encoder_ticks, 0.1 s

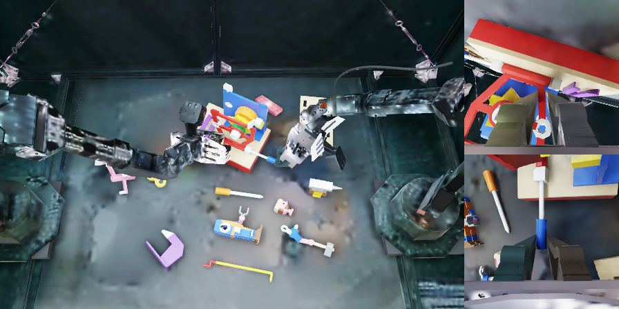R joints -38 4 42 42 38 142, 131 -149 46, -20 41 -89, 82 -42 -38, 12. L joints 8 24 26 -76 -40 26, 195 -4 68, 69 -53 -49, 43 85 -31, 9. Camera -313 -21 961, 45 -1 -89, -1 -100 1
1620,2088,2527,2522,2484,3662,12,2135,2326,2342,1179,1590,2342,9

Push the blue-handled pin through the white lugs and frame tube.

1626,2112,2496,2515,2489,3679,0,2138,2326,2342,1187,1592,2340,0
